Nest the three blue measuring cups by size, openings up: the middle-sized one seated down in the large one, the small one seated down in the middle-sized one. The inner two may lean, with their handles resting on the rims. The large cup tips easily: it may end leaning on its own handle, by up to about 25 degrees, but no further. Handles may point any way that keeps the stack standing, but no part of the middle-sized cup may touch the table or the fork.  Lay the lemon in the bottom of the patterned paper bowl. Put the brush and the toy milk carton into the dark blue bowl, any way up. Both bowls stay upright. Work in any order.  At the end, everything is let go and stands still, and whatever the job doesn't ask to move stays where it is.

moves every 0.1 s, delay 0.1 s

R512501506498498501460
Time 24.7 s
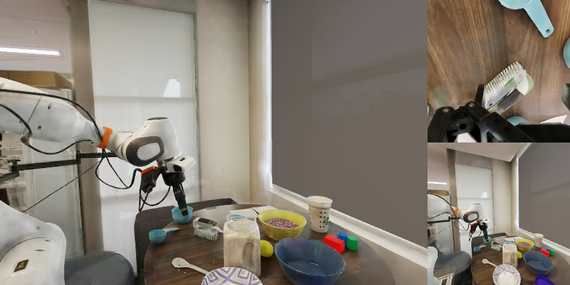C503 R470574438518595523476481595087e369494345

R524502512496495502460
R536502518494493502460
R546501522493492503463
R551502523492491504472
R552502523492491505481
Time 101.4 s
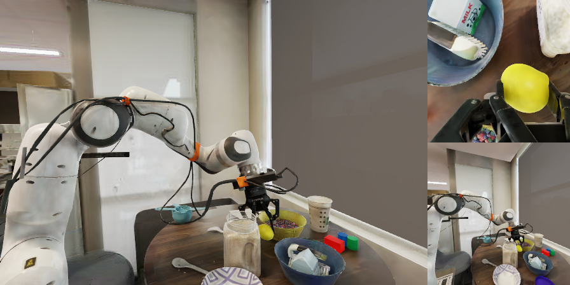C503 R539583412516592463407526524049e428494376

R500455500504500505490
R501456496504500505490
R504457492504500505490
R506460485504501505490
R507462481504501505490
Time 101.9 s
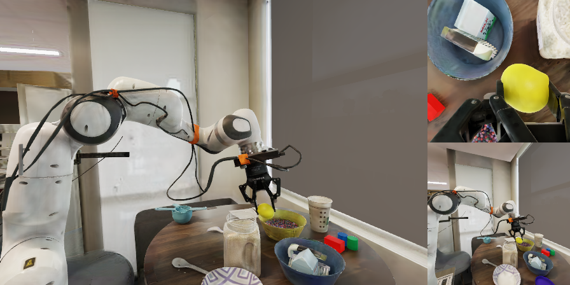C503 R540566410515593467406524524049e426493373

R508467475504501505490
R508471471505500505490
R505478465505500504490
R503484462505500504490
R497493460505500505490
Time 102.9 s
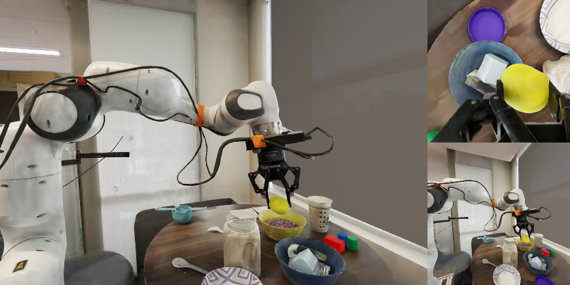C503 R540553382509596473405516527049e420490364

R471529475507499502490
R469530478507499501490
R467532482507499501490
R466533484507499501490
R465533486507499501490
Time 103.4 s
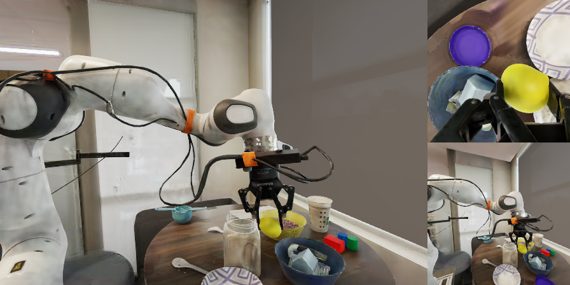C503 R530563372506597478404512527049e411488357

R464534488507499501490
R474524493506499500490
R476523495506499500490
R479521497506500500490
R481521497506500500490
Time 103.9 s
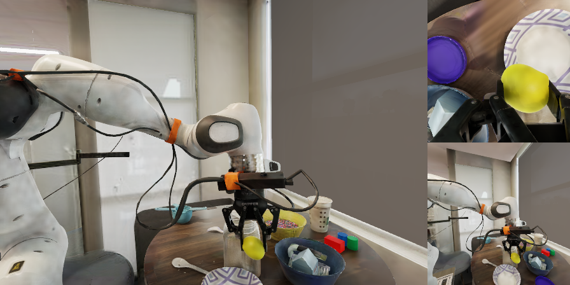C503 R520573368505598482404510526049e402487352

R487516498505500500490
R489514498505500500490
R491512499504500500490
R492512499504500500490
R493511500504500500490
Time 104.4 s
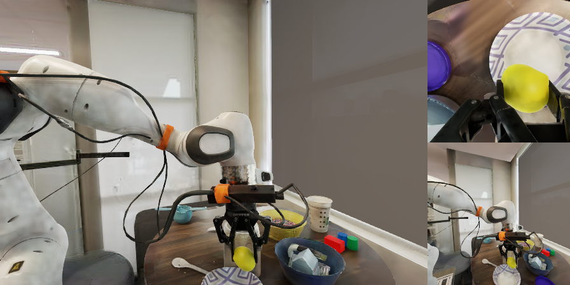C503 R514578368504599484404509526049e397488349

R494510500504501500490
R495509499504501500490
R495509499504501500490
R495508499504501500490
R497506500504501500490
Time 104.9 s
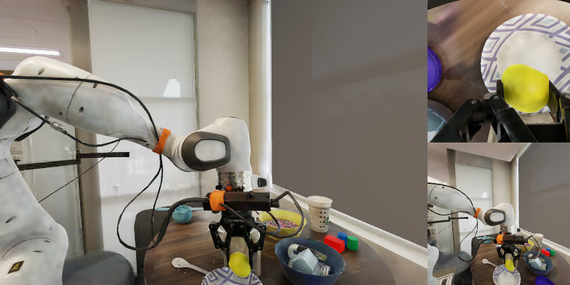C503 R512582367504599485404508526049e396488348

R499504500504501500490
R501502501504501500490
R501501501503501500490
R502501501503501500490
R502501501503501500490
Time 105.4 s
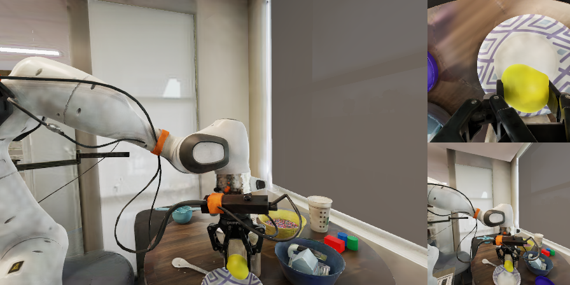C503 R511582367504599486404507526049e395488348

R502501500
hold
hold
hold
hold
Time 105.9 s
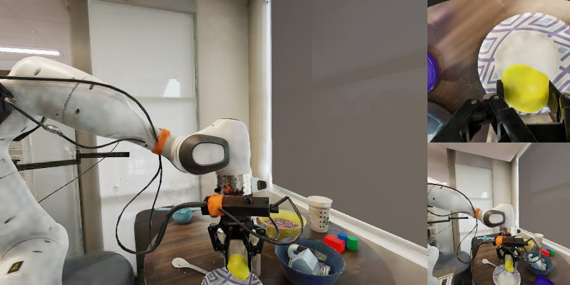C503 R511583367504599488404507527049e395488348

hold
R494510499501499500490
R489518497502499500490
R487519496
R489520497502500500490
R492517498
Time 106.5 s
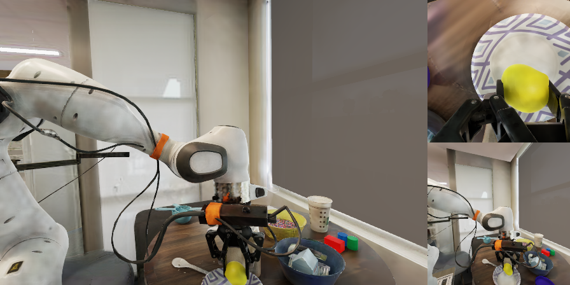C503 R509587367503599489404506527049e395488348

R495515499
R496513499
R498510499
R499509499
R500509499
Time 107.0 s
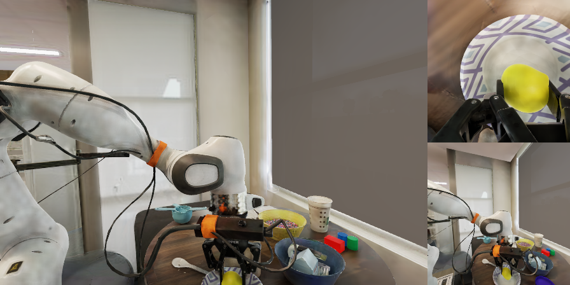C503 R507593367504600491404506527049e394488347

R500510499
R501510499
R501508499
R502505498
R502503498
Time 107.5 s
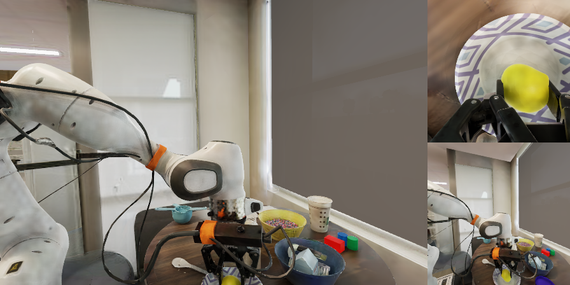C503 R507596367504600491404506527049e395488347

R502502498
R502501498500500500522
R502501498500500500523
R502501499500500500523
R501501499500500500516
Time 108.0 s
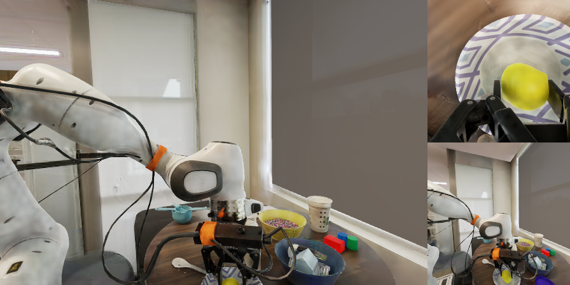C503 R507596366504600492404506527059e395488347

R501501500500500500508
hold
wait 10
R500485501
R499471502
R498458504500500500516
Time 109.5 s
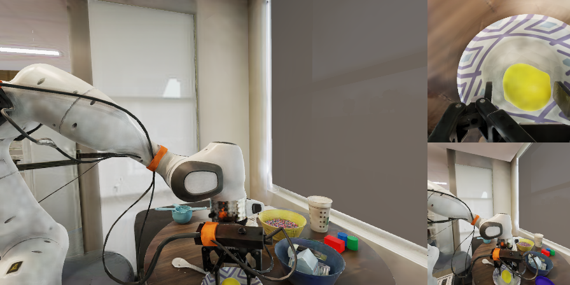C503 R508595366505600492404507527072e395488347

R494449505500500501516
R491445507500500501513
R490445507
R490461506
R491477505
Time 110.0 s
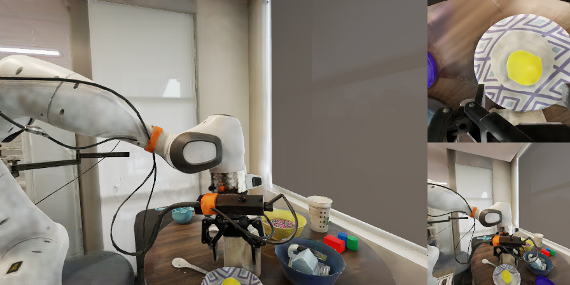C503 R509579367507599492404508527087e390488346

R491490504499499503500
R492496503499500503500
R494497503
R497497502
R499498501
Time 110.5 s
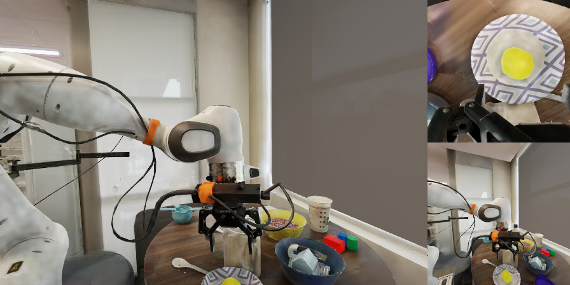C503 R507575368505600492404507526087e389489345

hold
hold
hold
hold
hold
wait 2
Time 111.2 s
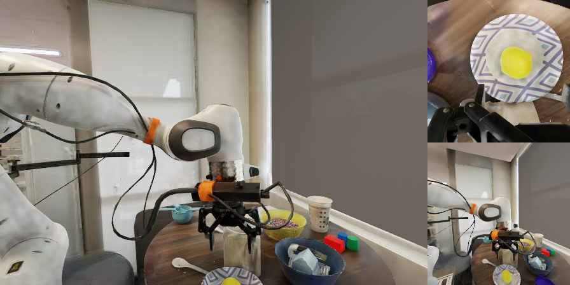C503 R507574368504600492404506527087e389489345

hold
hold
hold
hold
hold
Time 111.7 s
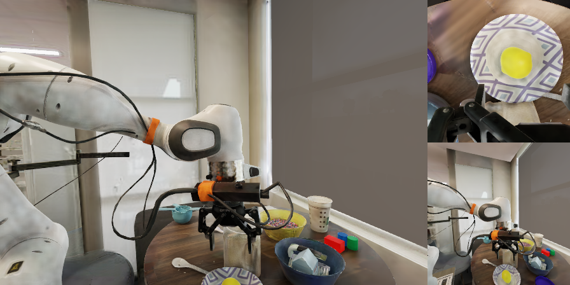C503 R507574368504600492404506527087e389489345

hold
hold
hold
hold
hold
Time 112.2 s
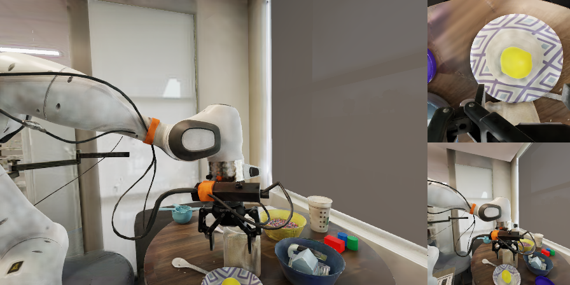C503 R507574368504600492404506527087e389489345

done
